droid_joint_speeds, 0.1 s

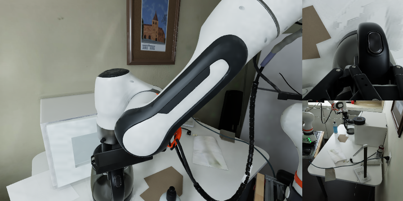R joints 71 21 -38 -122 4 143 60, 510 300 173, 15 -8 -99, 49 87 0, 42. Camera 191 545 551, 58 -76 -30, -79 -61 4

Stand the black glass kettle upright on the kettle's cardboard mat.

[0.26, -0.30, -0.24, 0.03, -0.37, -0.28, 0.27, 0.99]
